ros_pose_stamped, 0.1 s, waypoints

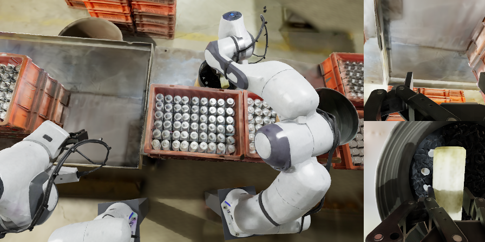R 639 -285 147, -18 -15 -97, 0 99 -15, 40. L 349 361 360, 48 1 -88, 1 100 2, 88. Camera 169 27 1027, 27 -8 -96, -10 -99 5
right_pose: {position: {x: 0.6389, y: -0.2853, z: 0.1465}, orientation: {x: -0.006, y: -0.993, z: 0.074, w: 0.090}}
right_gripper: {position: 0.0401}
left_pose: {position: {x: 0.3487, y: 0.3613, z: 0.3600}, orientation: {x: 0.005, y: 0.969, z: 0.008, w: 0.249}}
left_gripper: {position: 0.0877}

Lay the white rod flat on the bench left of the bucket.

right_pose: {position: {x: 0.6374, y: -0.2510, z: 0.2383}, orientation: {x: 0.001, y: -0.993, z: 0.072, w: 0.090}}
right_gripper: {position: 0.0001}
